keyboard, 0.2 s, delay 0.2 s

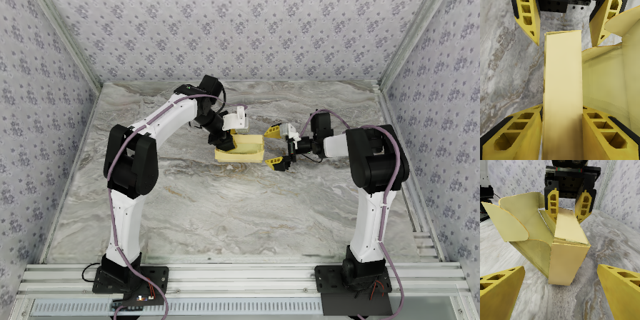R 85 785 502, -98 20 3, 2 -7 100, 92. L -26 763 517, 56 83 -3, -3 -1 -100, 36. Camera 855, -1 86 50, 100 1 0

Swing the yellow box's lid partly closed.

R> a7 L> x4
